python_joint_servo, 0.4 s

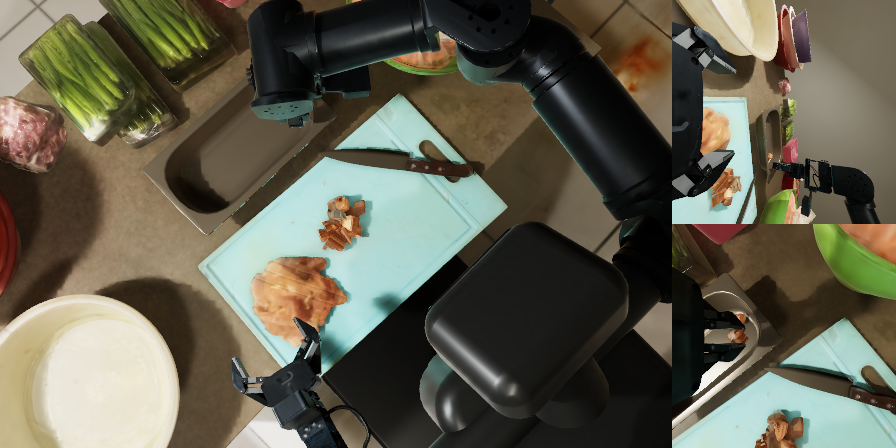R joints -94 -8 108 -61 87 -76 -4, 514 -79 81, 7 -5 -100, -79 60 -9, 21. L joints 70 12 6 -151 9 4 -2, 260 222 139, 96 -16 -24, -17 -99 -1, 107. Camera 206 108 1012, 11 -11 -99, -68 -73 0
right.servo_j([-1.634, -0.136, 1.881, -1.057, 1.525, -1.324, -0.063])
right.gripper.move(0.021)
left.servo_j([1.230, 0.218, 0.109, -2.638, 0.151, 0.069, -0.032])
left.gripper.move(0.107)

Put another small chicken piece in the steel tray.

right.servo_j([-1.596, -0.105, 1.947, -1.005, 1.565, -1.254, -0.110])
right.gripper.move(0.016)
